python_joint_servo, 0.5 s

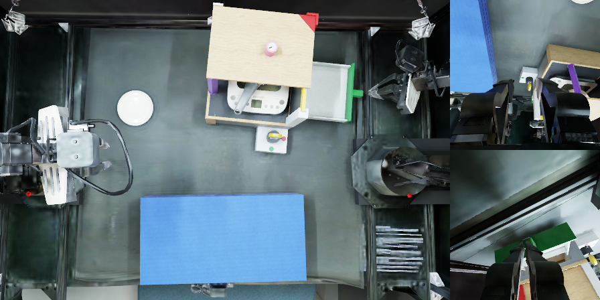R joints -113 -5 55 43 62 -111, 216 -420 62, 6 62 -79, -88 40 25, 0. L joints 5 -38 27 1 71 -2, 28 216 295, 6 -50 -87, 99 12 0, 25. Camera -4 5 848, 8 -2 -100, 0 -100 2
right.servo_j([-1.977, -0.086, 0.959, 0.749, 1.076, -1.935])
right.gripper.move(0.000)
left.servo_j([0.092, -0.666, 0.468, 0.018, 1.245, -0.039])
left.gripper.move(0.025)

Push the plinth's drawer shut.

right.servo_j([-1.990, -0.049, 0.981, 0.766, 1.025, -1.974])
left.gripper.move(0.026)
